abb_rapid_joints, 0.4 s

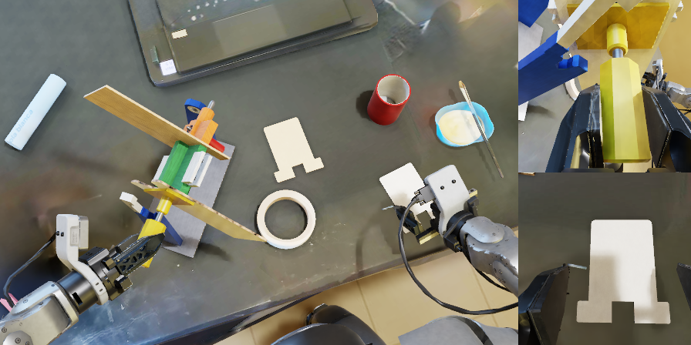R joints 37 -59 -13 -20 63 20 -1, 185 -317 49, 69 0 -72, -1 -100 -1, 78. L joints -52 63 -15 12 -100 76 -23, 297 84 210, 21 -92 -32, -47 -39 79, 26. Camera 96 35 979, 26 -15 -95, -49 -87 0
T_ROB_R: MoveAbsJ [37.4,-59.3,-13.0,-20.5,63.4,20.5,-0.6], vmax, fine, tool0;
T_ROB_R: g_MoveTo 77.9;
T_ROB_L: MoveAbsJ [-51.9,63.4,-14.8,12.0,-100.5,76.5,-23.2], vmax, fine, tool0;
T_ROB_L: g_MoveTo 26.0;

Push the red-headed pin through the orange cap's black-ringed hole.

T_ROB_R: MoveAbsJ [38.0,-59.2,-13.0,-20.3,63.0,20.5,-0.7], vmax, fine, tool0;
T_ROB_R: g_MoveTo 78.5;
T_ROB_L: MoveAbsJ [-52.1,63.8,-14.3,12.1,-100.4,75.9,-22.9], vmax, fine, tool0;
T_ROB_L: g_MoveTo 0.0;
